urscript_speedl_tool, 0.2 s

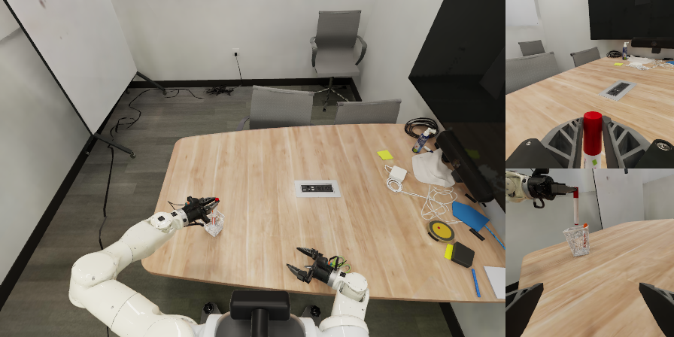R 161 1098 441, -84 12 53, 54 19 82, 89. L -179 954 641, 74 25 63, 63 5 -77, 17. Camera 1196, -1 75 66, 100 2 0

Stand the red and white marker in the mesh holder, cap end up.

speedl(in_tool([0.000, 0.000, 0.000, 0.00, 0.00, 0.00]), a=5) # right
rq_move(2) # right
speedl(in_tool([-0.096, 0.010, 0.022, 0.00, 0.00, 0.00]), a=5) # left
rq_move(255) # left
